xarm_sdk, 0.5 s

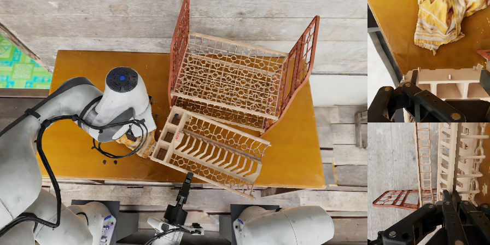R 163 -57 178, 95 -33 0, 2 4 -100, 7. L 324 109 276, 1 3 -100, 94 -34 0, 86. Camera 54 -43 1131, 31 1 -95, 3 -100 -1
right.set_servo_cartesian([162.8, -56.8, 178.3, -89.7, 2.7, -109.0])
right.set_gripper_position(69)
left.set_servo_cartesian([324.4, 108.6, 276.1, -180.0, -1.7, 69.9])
left.set_gripper_position(822)

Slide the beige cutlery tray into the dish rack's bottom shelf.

right.set_servo_cartesian([163.0, -56.5, 178.2, -89.8, 2.5, -109.1])
right.set_gripper_position(0)
left.set_servo_cartesian([326.3, 113.1, 278.0, -179.8, -2.0, 69.9])
left.set_gripper_position(821)
